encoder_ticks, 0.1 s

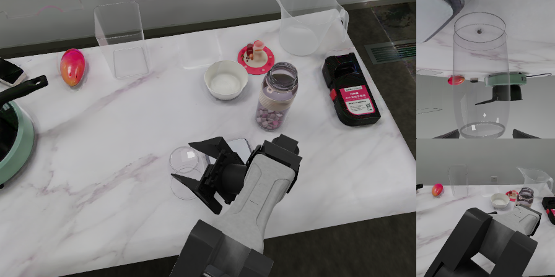R joints -58 84 52 -66 -57 83, 252 -93 163, 68 50 -54, -58 82 4, 74. Camera -7 -1 804, 39 -22 -89, -49 -87 0
1383,3009,2643,1302,1398,2994,74

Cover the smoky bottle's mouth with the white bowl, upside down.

1379,3007,2763,1222,1448,2992,58
